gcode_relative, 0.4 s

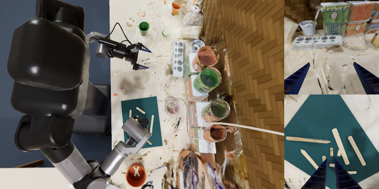R 297 -182 47, 0 0 -100, -85 53 0, 19. L 334 228 84, 95 -12 -30, -12 -99 3, 103. Camera 309 -190 1102, -1 19 -98, 100 4 0

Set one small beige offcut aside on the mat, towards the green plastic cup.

T1 G91 G1 X-0.3 Y0.1 Z-25.5 A-0.1 B0.0 C0.0 S19.9
